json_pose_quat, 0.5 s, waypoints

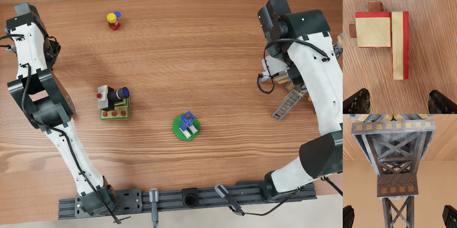R 319 -332 247, 12 -71 -70, 99 10 6, 82. L 471 450 55, 5 23 -97, 96 -26 -1, 47. Camera -4 50 883, 31 -1 -95, -7 -100 -1
{"right": {"position": [0.319, -0.332, 0.247], "rotation": [0.307, 0.627, 0.675, -0.238], "gripper": 0.082}, "left": {"position": [0.471, 0.450, 0.055], "rotation": [0.076, -0.790, -0.601, -0.092], "gripper": 0.047}}

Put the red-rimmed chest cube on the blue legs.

{"right": {"position": [0.318, -0.332, 0.247], "rotation": [0.307, 0.628, 0.675, -0.237]}, "left": {"position": [0.472, 0.458, 0.059], "rotation": [0.076, -0.780, -0.613, -0.103], "gripper": 0.046}}
